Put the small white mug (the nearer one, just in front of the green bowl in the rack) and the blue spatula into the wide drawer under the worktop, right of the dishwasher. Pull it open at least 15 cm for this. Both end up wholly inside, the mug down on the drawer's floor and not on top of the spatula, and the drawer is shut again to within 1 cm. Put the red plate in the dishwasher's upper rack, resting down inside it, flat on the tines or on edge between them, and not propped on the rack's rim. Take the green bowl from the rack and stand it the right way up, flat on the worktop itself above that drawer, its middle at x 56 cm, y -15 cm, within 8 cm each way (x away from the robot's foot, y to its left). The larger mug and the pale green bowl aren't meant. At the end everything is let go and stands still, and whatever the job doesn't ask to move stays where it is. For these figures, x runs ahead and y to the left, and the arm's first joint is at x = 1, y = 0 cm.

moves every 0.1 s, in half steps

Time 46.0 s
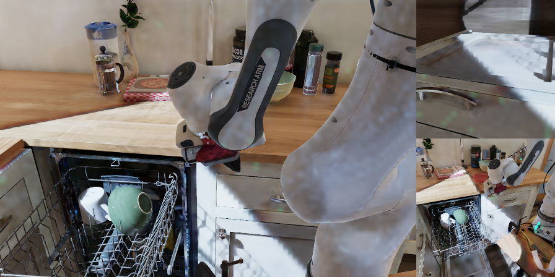C528 R521622438539585536408537511000e549483353

R490350485483492529500
R468384503481478516514
R450410520479468503508
R429438551478454491507
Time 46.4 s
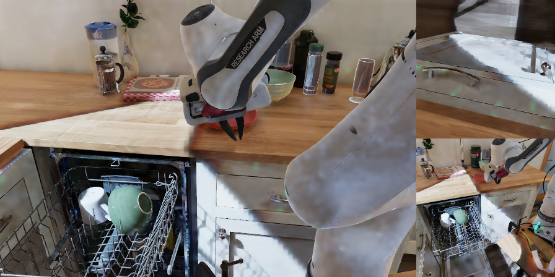C528 R519599442528590533405530498010e560483337

R413456577478444482500
R403470593477438476509
R397482602478434473507
R396486610479432470509
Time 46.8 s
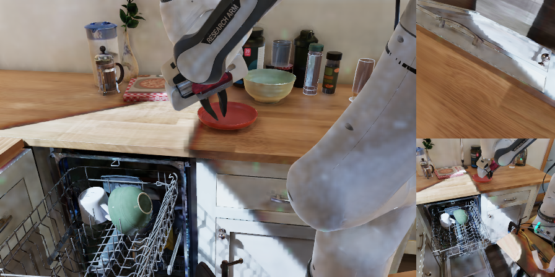C528 R507591455527589535415539466020e555483347

R396484614480432468507
R398480615481430467509
R399474617483430466507
R426484581488450475500
